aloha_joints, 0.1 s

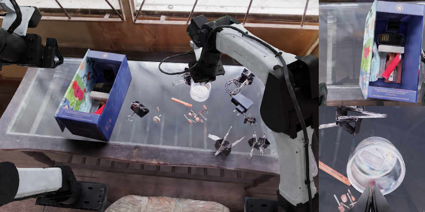R joints 31 129 114 -70 0 14, 391 -71 88, 7 5 -100, 30 -95 -3, 4. L joints 13 76 98 -84 7 12, 270 353 318, 48 -1 -88, -1 -100 0, 98. Camera -77 1 728, 49 9 -87, 10 -99 -5
[0.227, 1.329, 1.707, -1.468, 0.114, 0.206, 1.00, 0.545, 2.244, 1.982, -1.219, -0.006, 0.242, 0.04]

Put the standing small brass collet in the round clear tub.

[0.227, 1.329, 1.707, -1.468, 0.114, 0.206, 1.00, 0.541, 2.254, 2.000, -1.221, -0.008, 0.244, 0.00]
